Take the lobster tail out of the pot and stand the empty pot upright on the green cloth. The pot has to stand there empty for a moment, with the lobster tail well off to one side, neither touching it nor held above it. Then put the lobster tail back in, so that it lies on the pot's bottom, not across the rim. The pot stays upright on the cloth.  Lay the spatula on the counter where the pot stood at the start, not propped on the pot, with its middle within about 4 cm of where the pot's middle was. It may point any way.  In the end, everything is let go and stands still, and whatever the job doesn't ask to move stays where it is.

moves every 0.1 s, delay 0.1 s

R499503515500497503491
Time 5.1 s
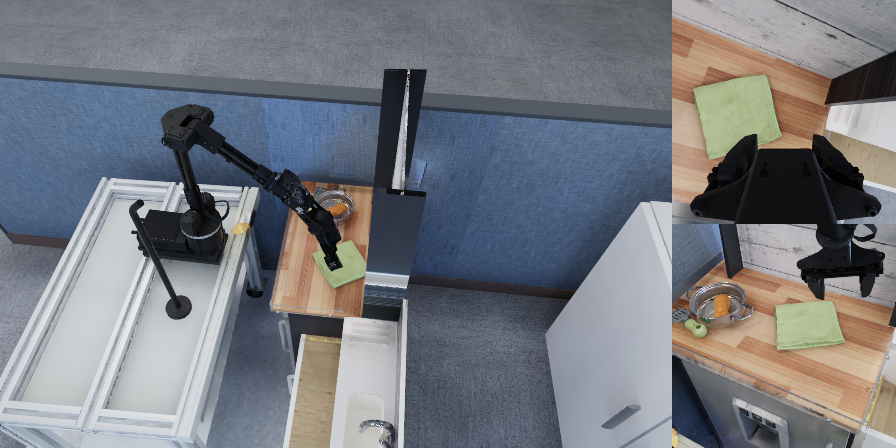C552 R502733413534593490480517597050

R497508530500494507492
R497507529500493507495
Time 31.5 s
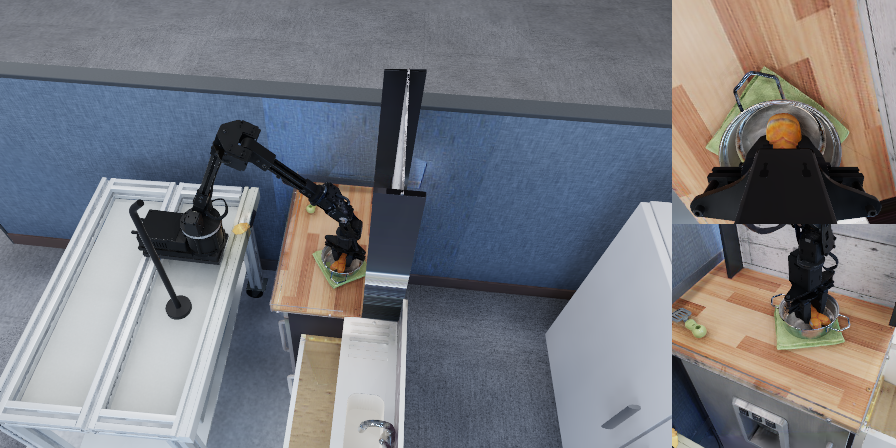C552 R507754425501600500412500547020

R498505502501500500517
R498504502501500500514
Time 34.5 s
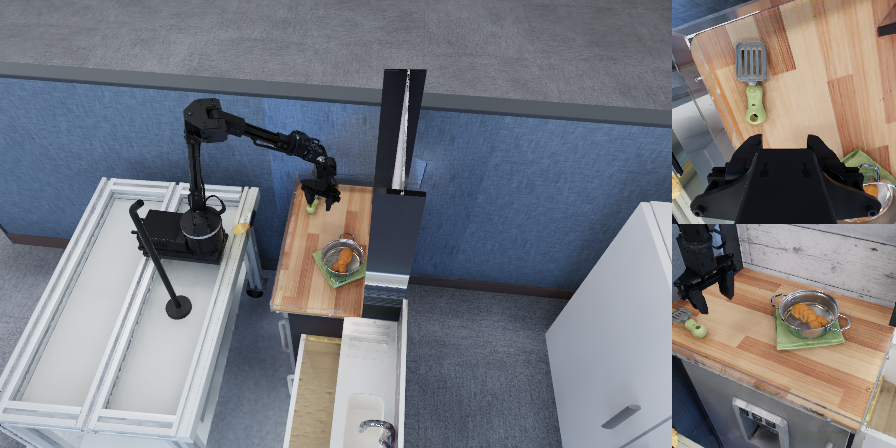C552 R491744462499600502408499539040

R495498515
R496503510
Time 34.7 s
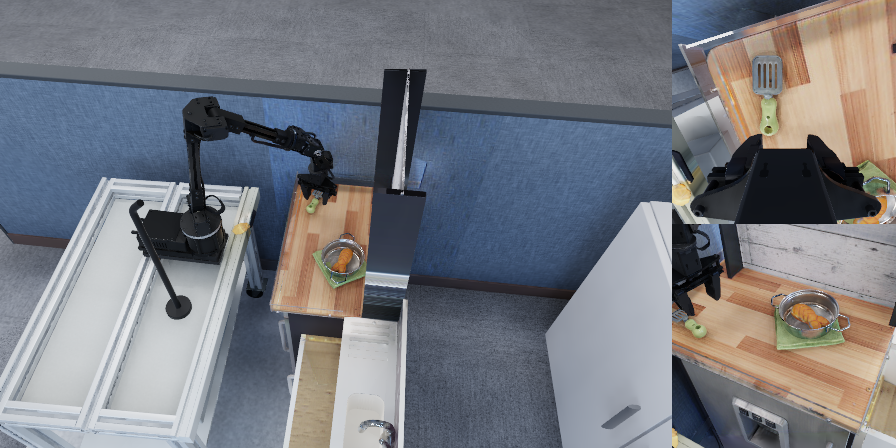C552 R490744466499600501407499538040

R497506508
R496508508
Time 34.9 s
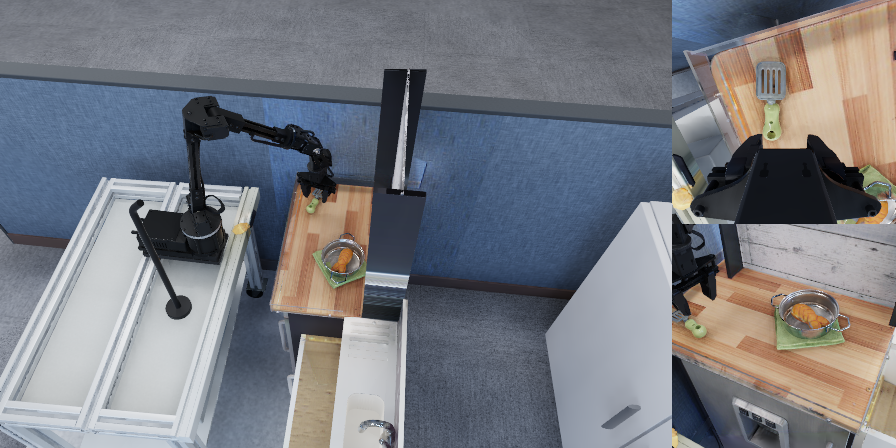C552 R489745468501600502407500538040

R497507507499498500500
R497507506
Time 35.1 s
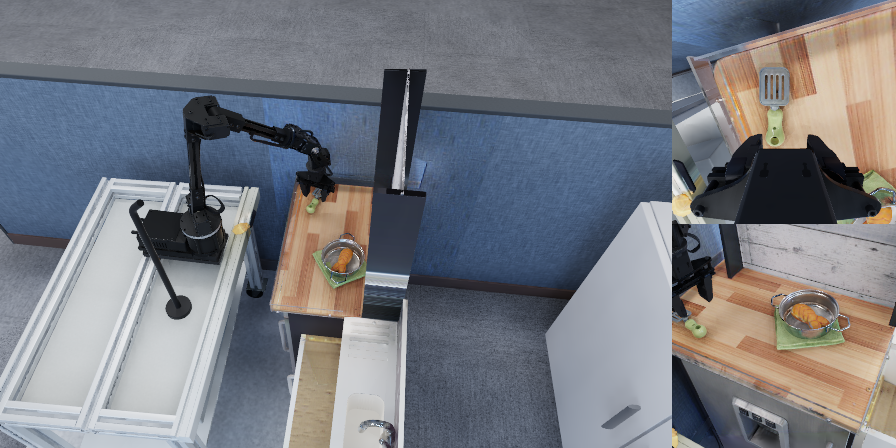C552 R489746470501600502407500537040

R497505506
R497505506
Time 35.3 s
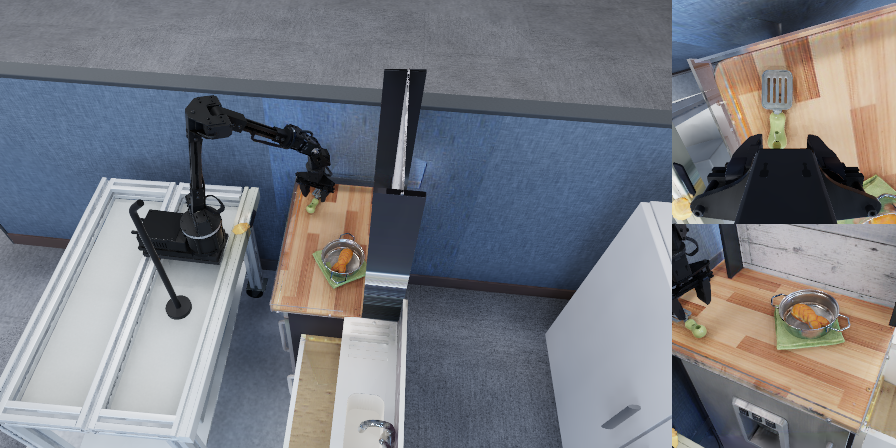C552 R489747470501600502407500537040

R497506506499498500500
R497505504
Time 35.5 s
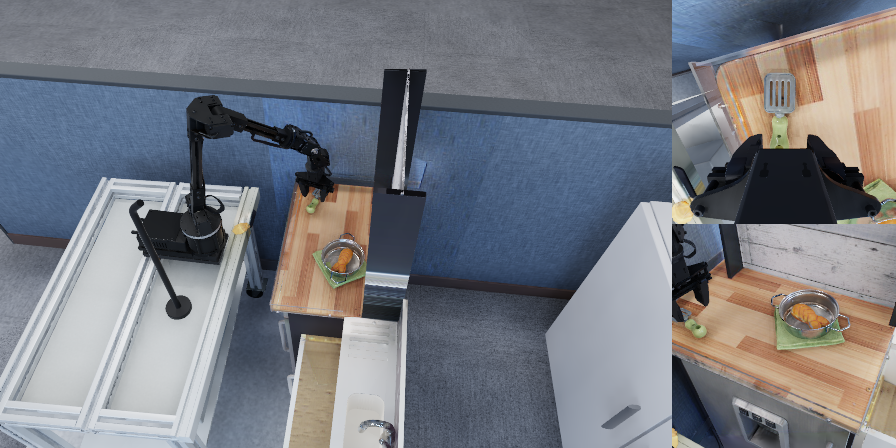C552 R488748471501600502407500537040

R498502503
hold
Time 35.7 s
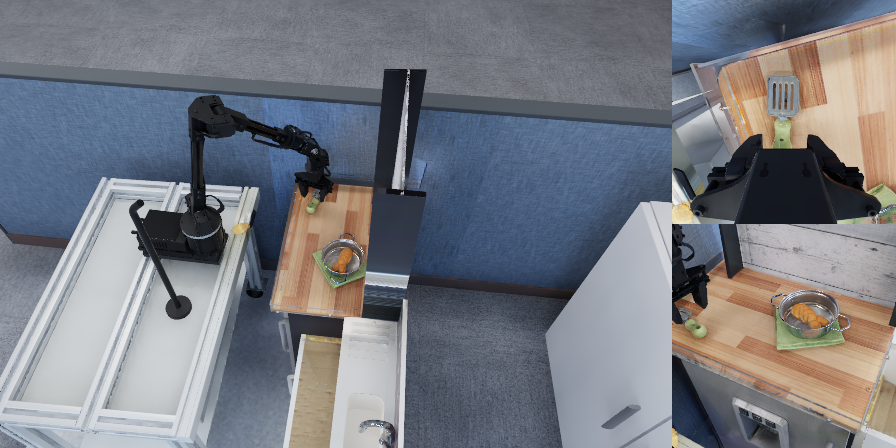C552 R488749472500600502407500536040

hold
hold
hold
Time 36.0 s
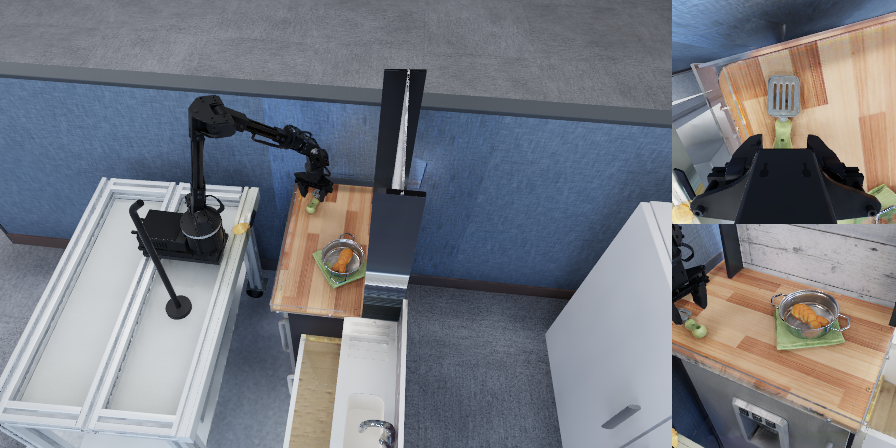C552 R488749472500600502407500536040

hold
hold
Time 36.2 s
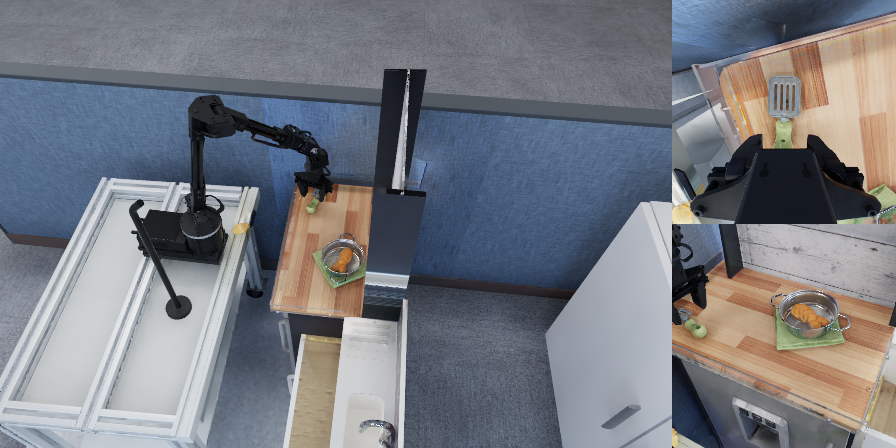C552 R487749472501600501406500535040

hold
hold
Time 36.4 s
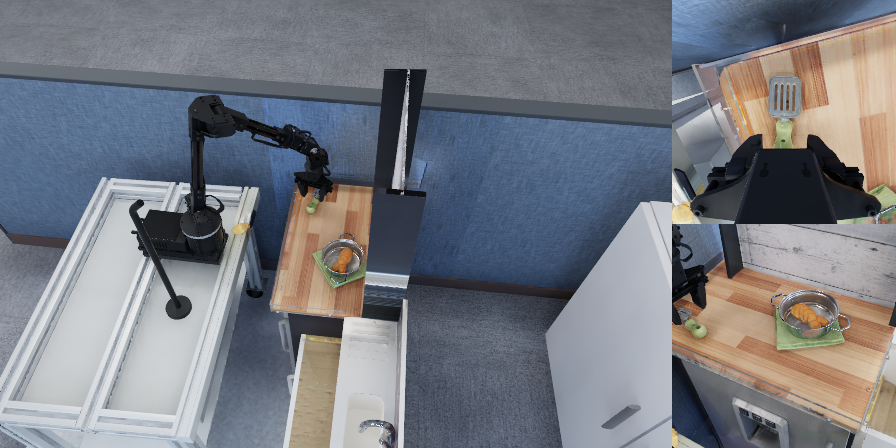C552 R487749472501600501406500535040

R500511499
R500522499500498500500
R498524499
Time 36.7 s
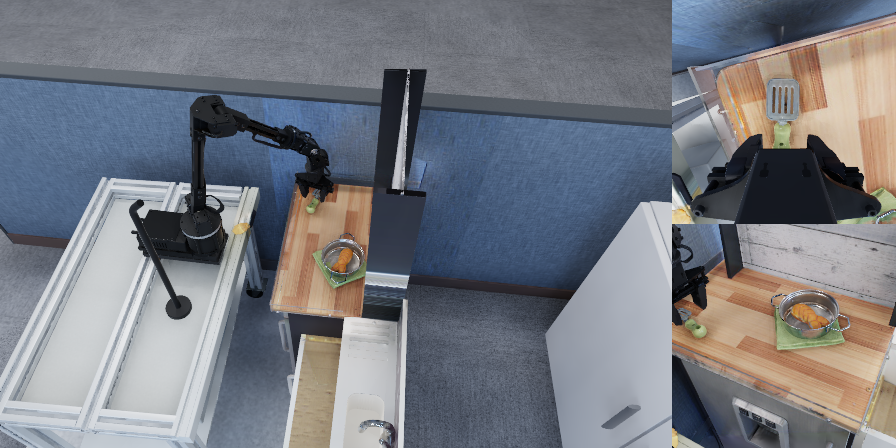C552 R488751473502600502406501535040

R497520500500500502500
R498510500500500501460
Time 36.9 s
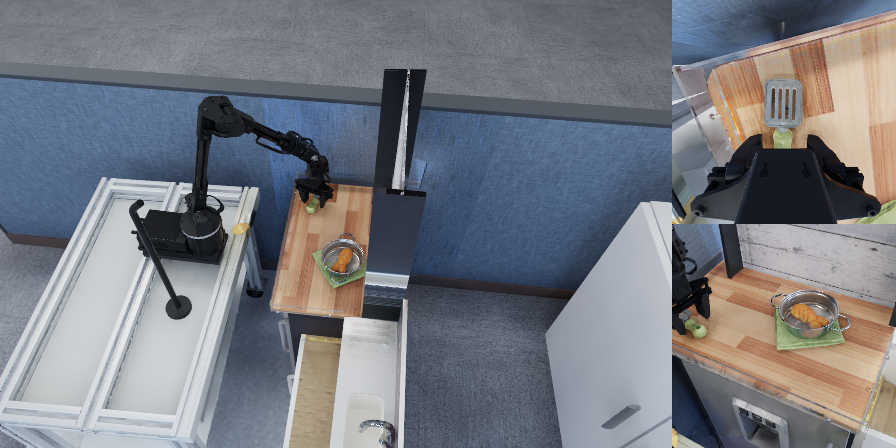C552 R488757472501600501406501535040

R499503500500499501460
R500500501501500500473
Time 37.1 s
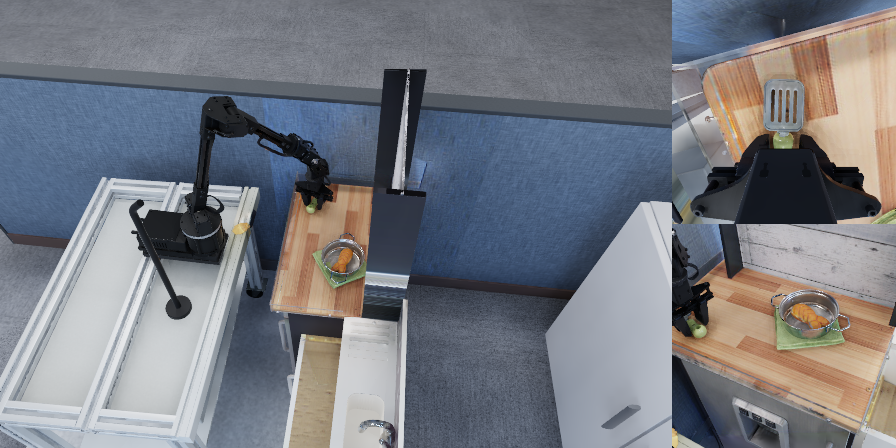C552 R488758472500600501406500535023

R499500500501500500481
R500500500501500500481
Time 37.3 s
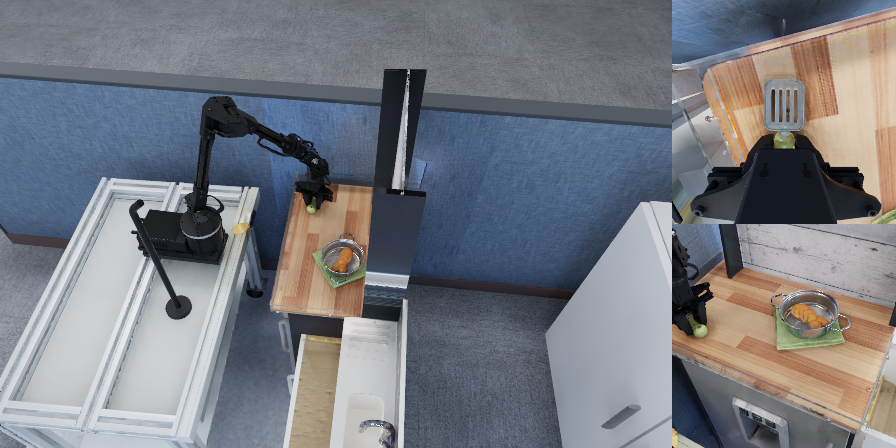C552 R488758472500600501406500535019

R500500500500500500481
R501491501
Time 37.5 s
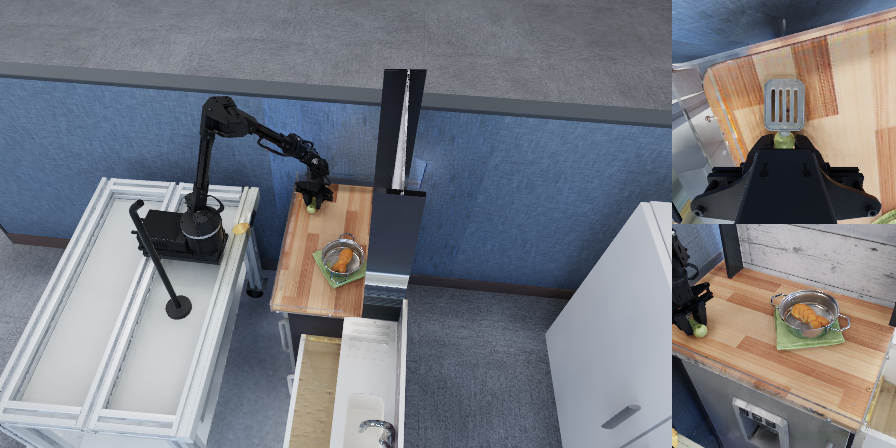C552 R488758472500600501406500535019

R502481500
R503474501
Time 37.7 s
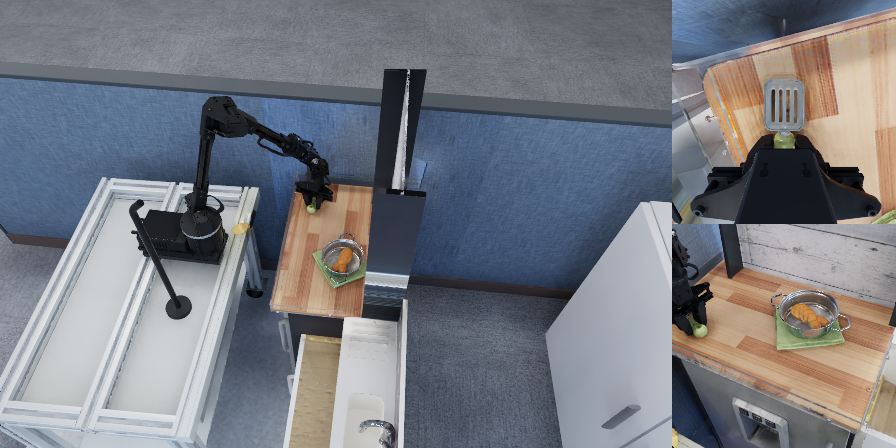C552 R487757472500600501406500535019

R503469501
R504479501
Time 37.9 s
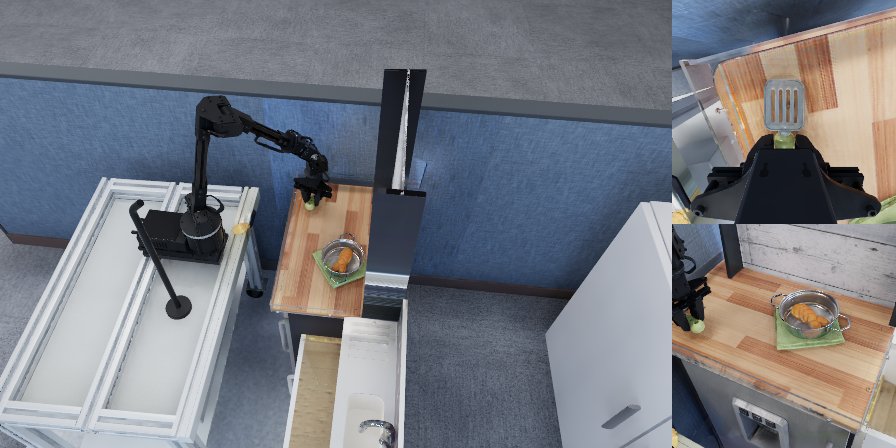C552 R487753472499600500406499535019

R503490501
R502496500
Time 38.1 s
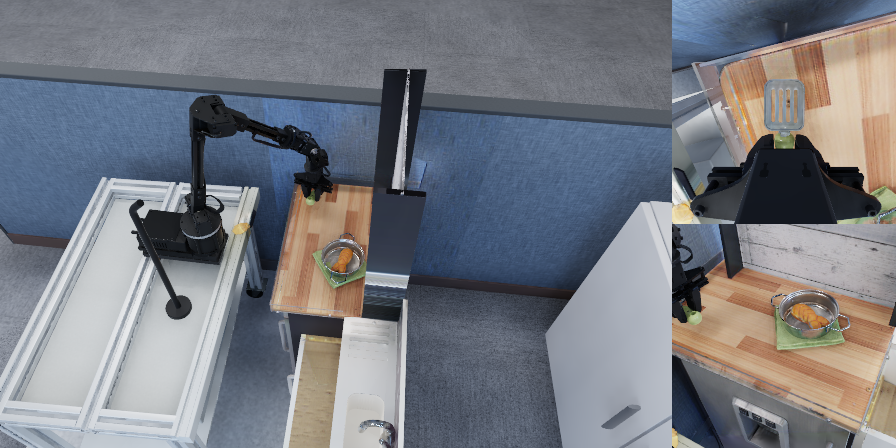C552 R487750472500600501406500535019

R502497500
R502496500
R502496500
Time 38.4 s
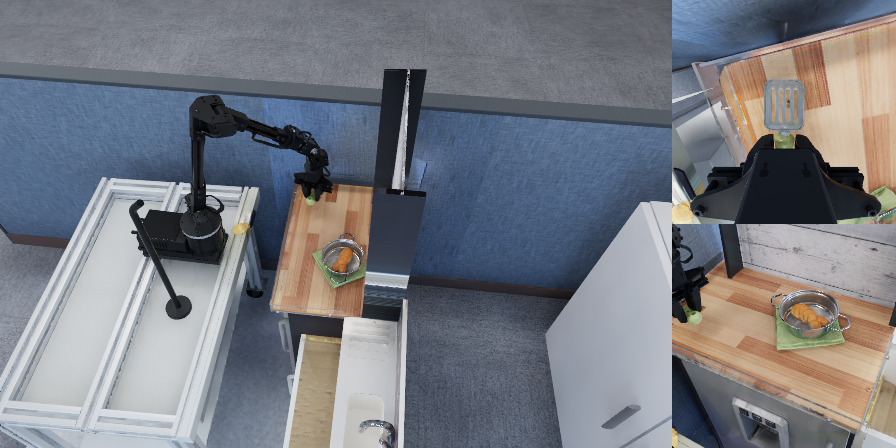C552 R487750472500600501406500534019

R502497500
R502498500
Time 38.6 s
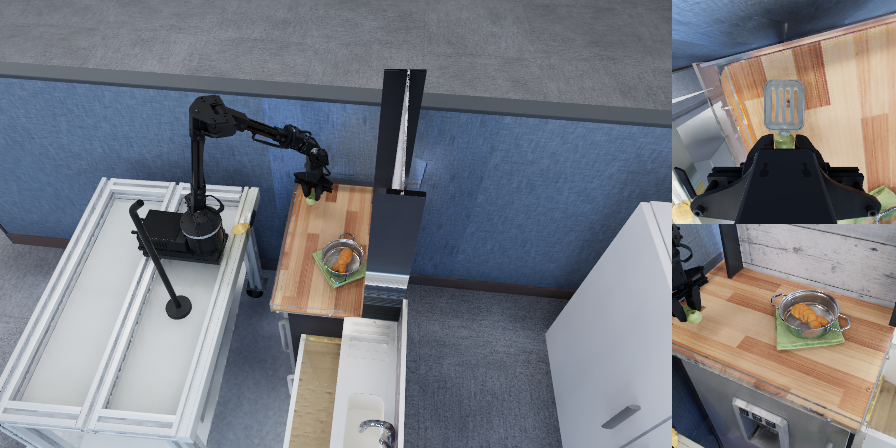C552 R487749472500600501406500534019

hold
hold
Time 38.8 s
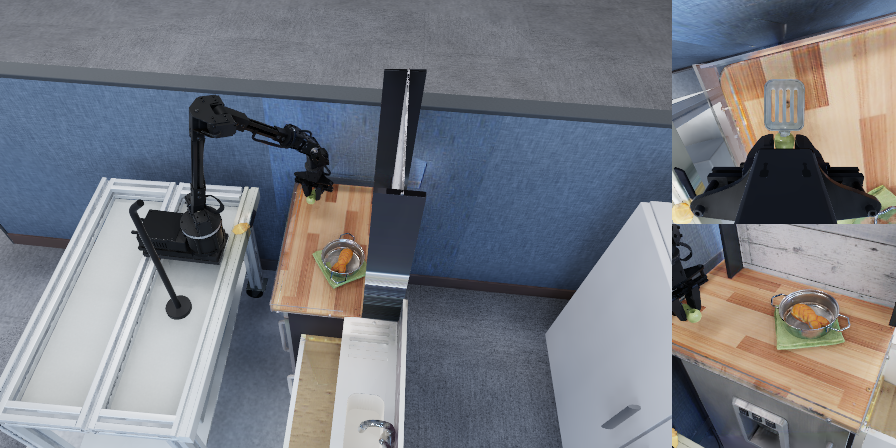C552 R488749472500600501406500534019

hold
R511501492
R522502482
R526506478500502501490
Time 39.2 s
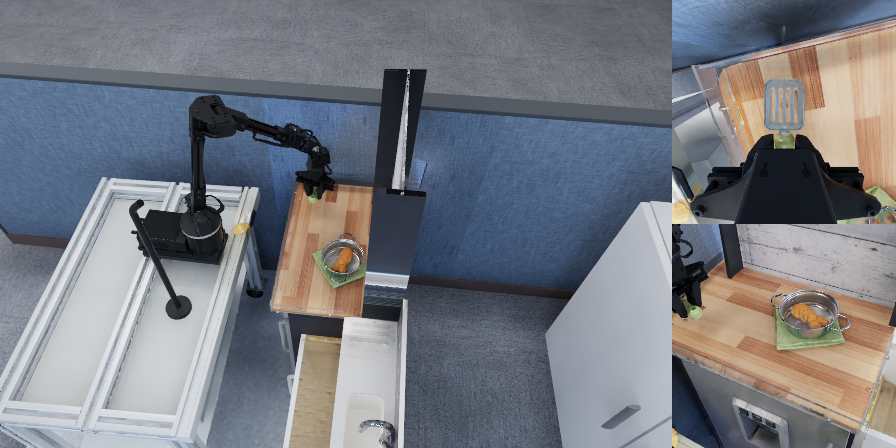C552 R492748471502600502405501532019

R523510478500503502490
R518510483
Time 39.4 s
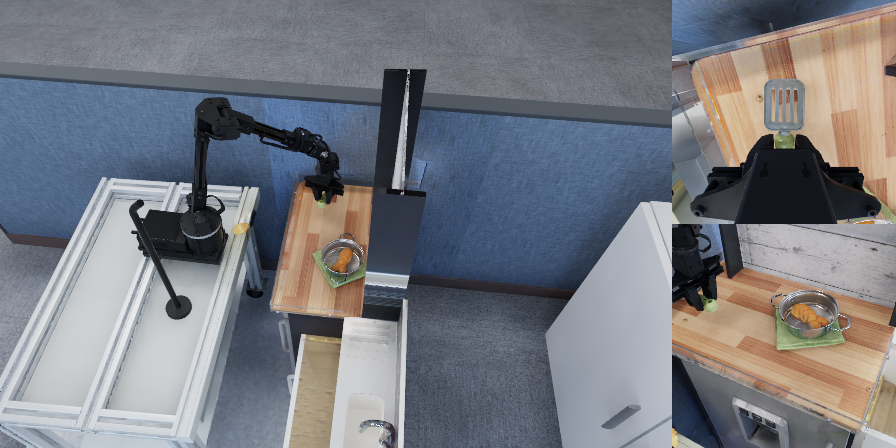C552 R495749467502600501406501533019

R513508487
R506510493
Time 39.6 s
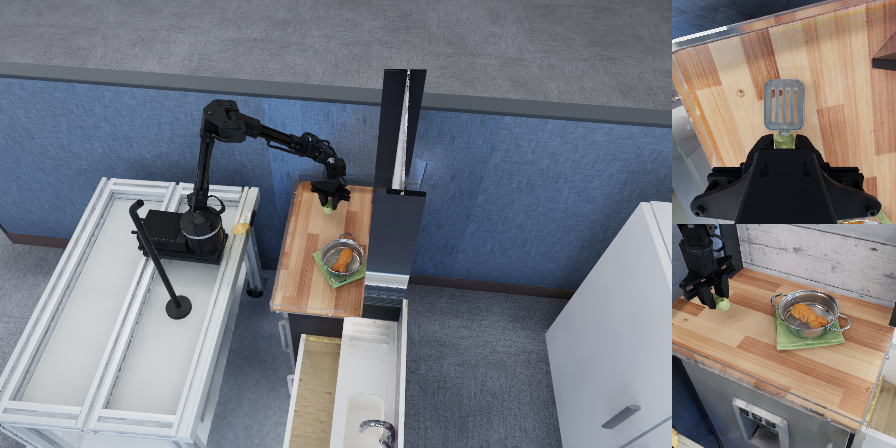C552 R499750465501600501406501534019

R501513496
R500513498
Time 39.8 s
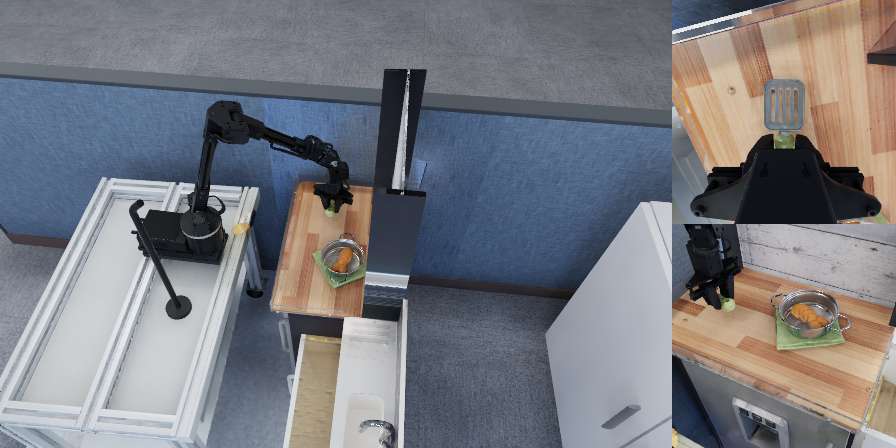C552 R500751464500600501406500534019

R499512499
R500512498
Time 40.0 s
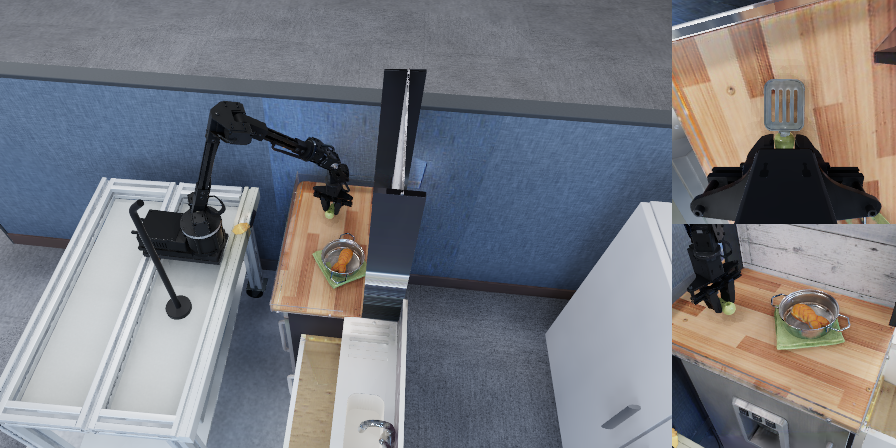C552 R500753464499600500406499534019

R499511498
R499508498
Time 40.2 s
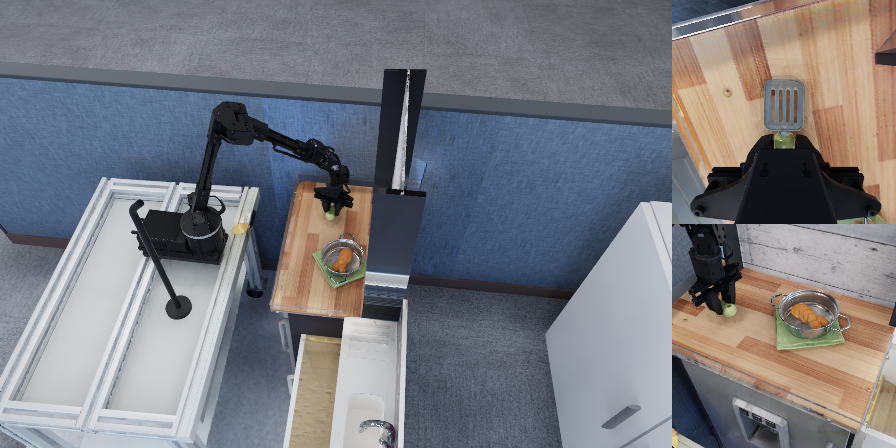C552 R500754464500600501406500534019

R499508498
R499509498
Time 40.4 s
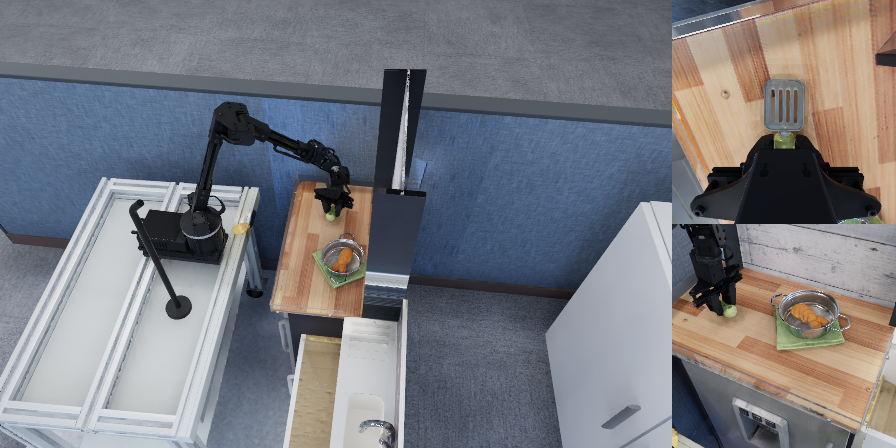C552 R500755464500600501406500534019

R499507498500501500518
R498505498500501500518
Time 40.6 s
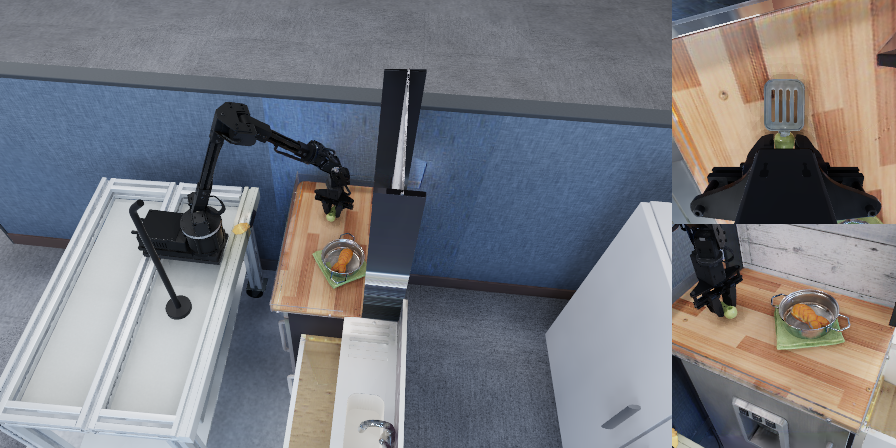C552 R500756464500600501406500534020

R498504497500500500515
R498504498
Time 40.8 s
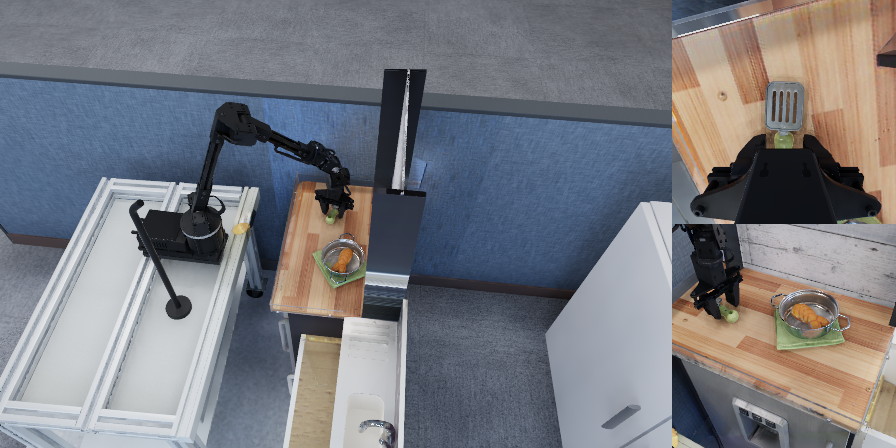C552 R500756464500600501406500534034

R498504498
R498504498
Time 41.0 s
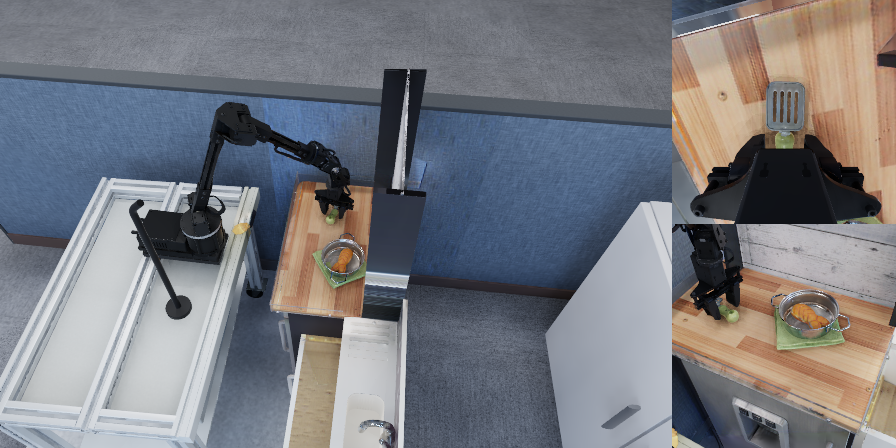C552 R500756464500600501406500534035

R498503498
R499502499
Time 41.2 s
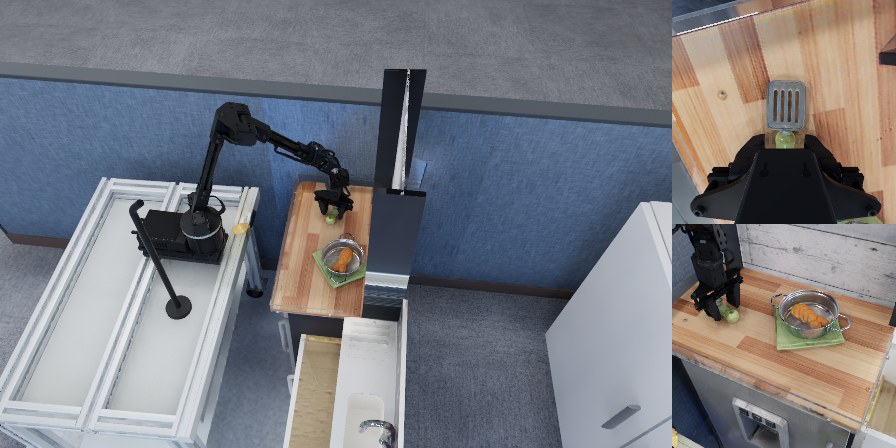C552 R500756463501600501406500534035

R499502499
hold
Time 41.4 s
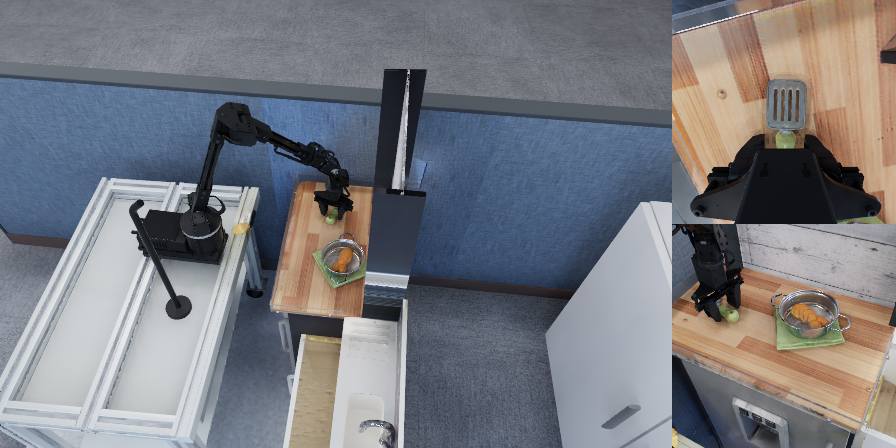C552 R500757463500600501406500534035

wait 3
R501483500
R502465500500501499500
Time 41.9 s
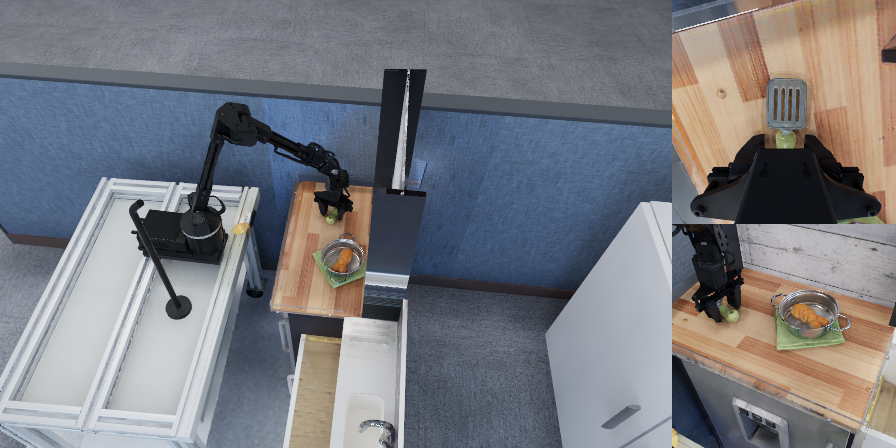C552 R500757463500600501406500534035

R494456502500501499514
R488451504500499498514
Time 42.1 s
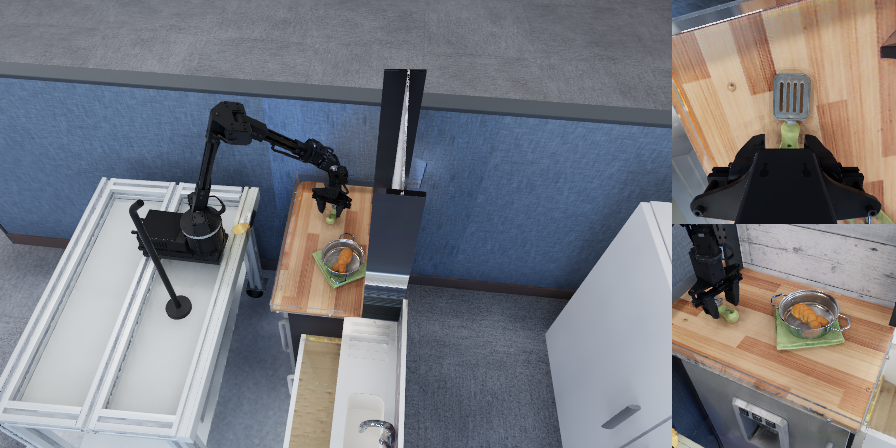C552 R498751463499600500406499534038

R480459504500499499508
R477467505
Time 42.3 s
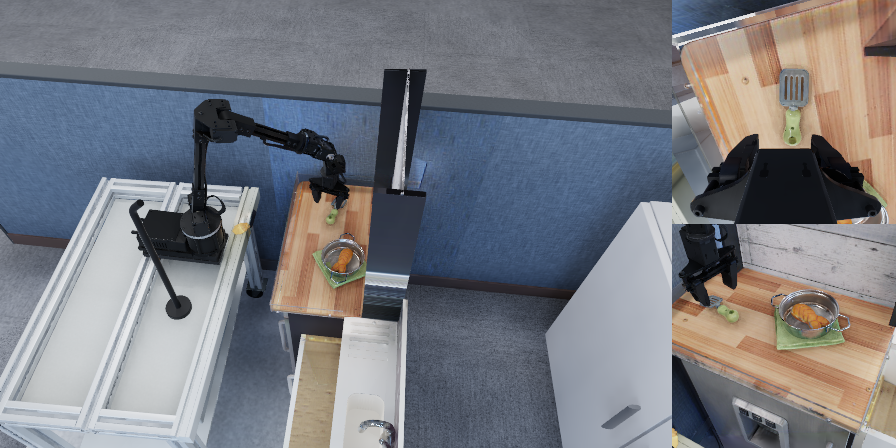C552 R496740463501600502406500535048

R483482505
R492493504
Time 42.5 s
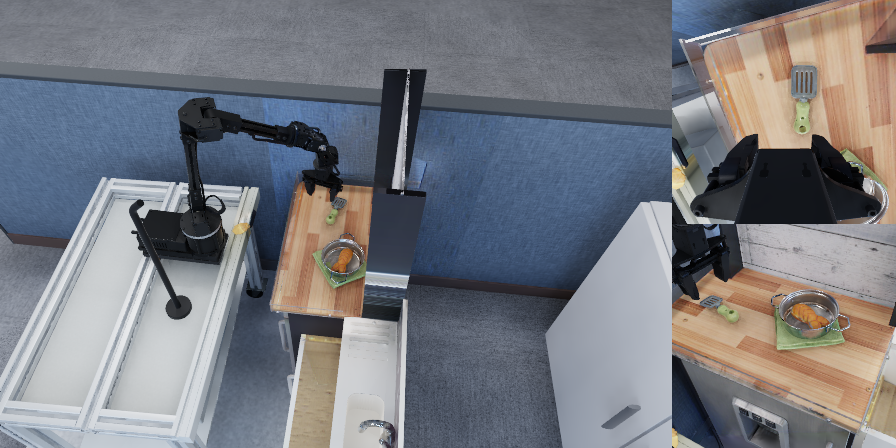C552 R493737463501600502406500535048

R497498502
R497498501
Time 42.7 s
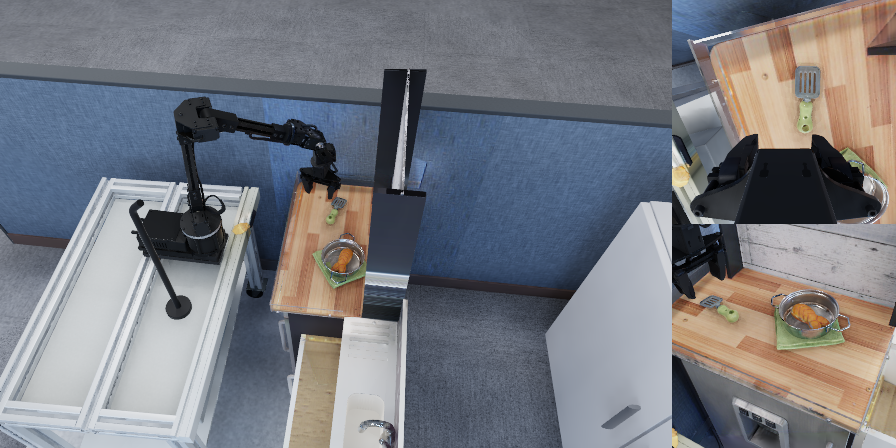C552 R492736464501600502406500535048

R498498502
R497498502
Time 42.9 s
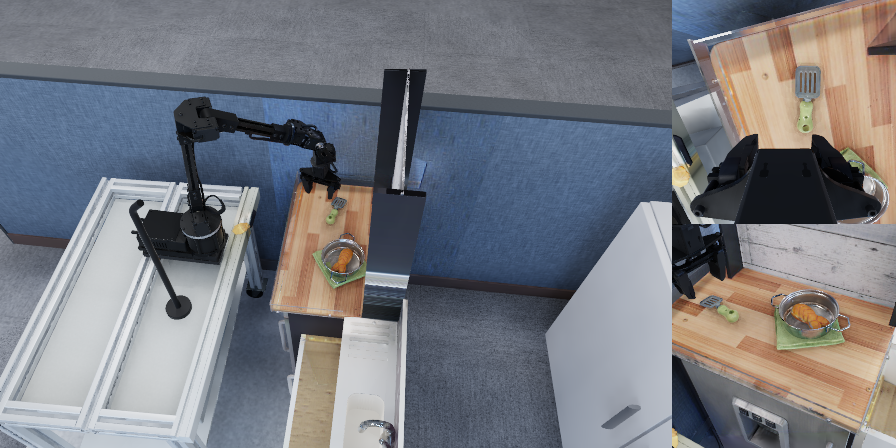C552 R492736464501600502406500535048

R498498501
hold
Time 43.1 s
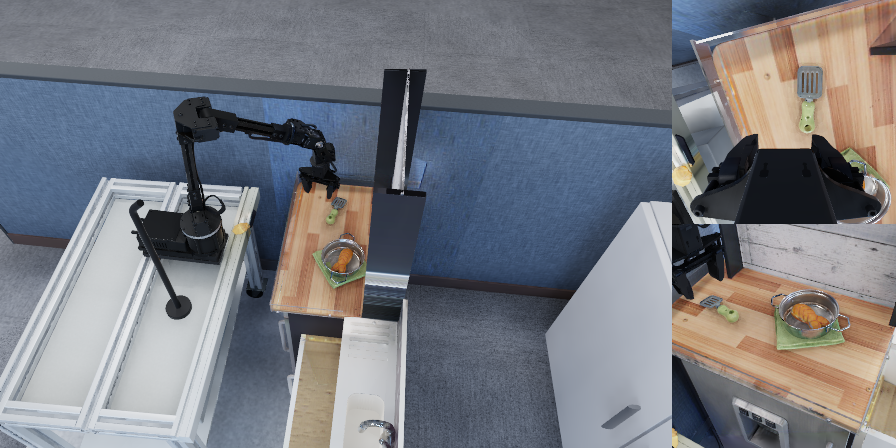C552 R492736464500600502406500535048

hold
hold
